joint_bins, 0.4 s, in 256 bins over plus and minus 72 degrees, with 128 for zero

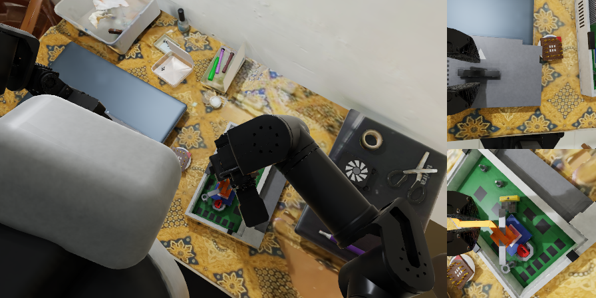R joints -64 -26 80 -103 62 -70 58, 325 -3 57, 11 18 -98, -84 54 0, 10. L joints -27 101 -64 -146 29 34 -27, 206 271 73, 4 -34 -94, -99 -10 0, 30. Camera 110 -155 977, 26 19 -95, 60 -80 0

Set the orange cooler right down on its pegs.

130 128 130 129 136 130 122 0 128 128 128 128 128 128 128 79
